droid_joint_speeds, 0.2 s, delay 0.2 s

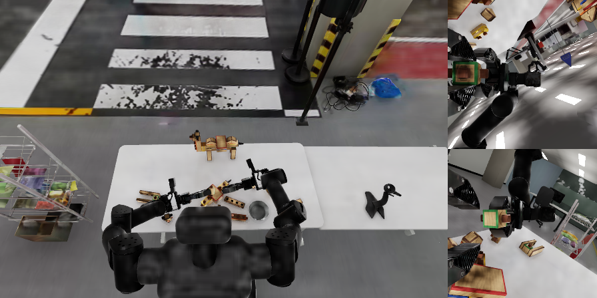R joints -39 -26 38 -54 -32 43 83, 418 -80 181, -17 96 -24, 54 -11 -83, 47. L joints -46 33 -94 -60 108 -2 -64, 412 2 184, 21 -97 13, -50 1 86, 31. Camera -94 -38 1429, 53 -4 -85, -4 -100 2

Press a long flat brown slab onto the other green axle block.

[-0.13, -0.23, 0.37, -0.87, 0.47, 0.56, -0.56, 0.51, 0.07, 0.19, 0.10, 0.03, 0.16, -0.06, -0.05, 0.83]
